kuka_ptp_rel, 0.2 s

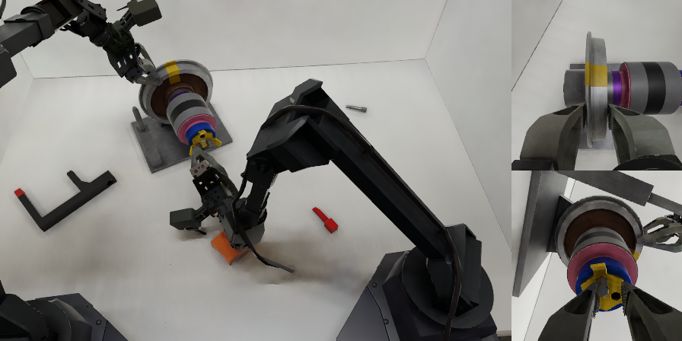R joints 59 49 33 41 -85 -116, 350 49 106, 94 33 1, -12 30 95, 19. L joints -7 31 -12 -31 61 77, 515 125 182, 14 -47 -87, -95 -30 1, 23. Camera -119 -3 715, 56 -8 -83, -15 -99 -1

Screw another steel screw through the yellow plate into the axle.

R: PTP_REL {A1 1.07, A2 -0.17, A3 1.45, A4 1.00, A5 -1.06, A6 0.75}
R: GRIP(18.6)
L: GRIP(0.5)
